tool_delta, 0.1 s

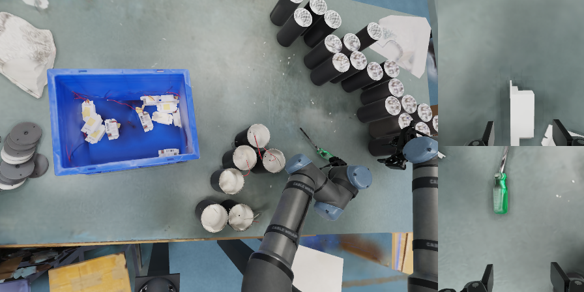R 841 718 96, 0 100 0, 45 0 89, 63. L 578 883 2, 0 100 -1, 50 -1 -86, 63. Camera 935, 23 96 14, 97 -23 0

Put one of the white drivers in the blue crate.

R500500500500500500501 L504500522500500500501
